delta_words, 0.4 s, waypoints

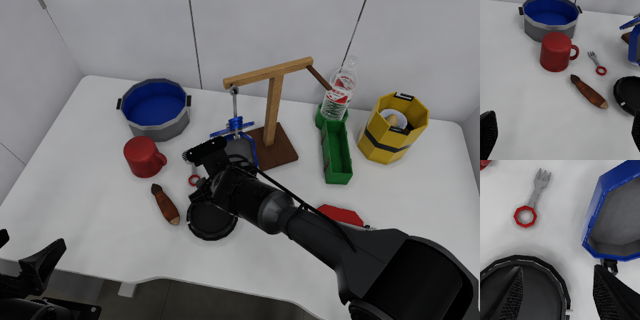R -45 594 321, -18 83 53, 88 -10 46, 50. L -321 459 140, 23 54 81, 97 -14 -18, 100. Camera 716, 0 85 53, 100 0 0

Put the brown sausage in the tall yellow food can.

R left 86 down 30 near 47 tipnear 9 ccw 4 tipright 5 close 1 L right 0
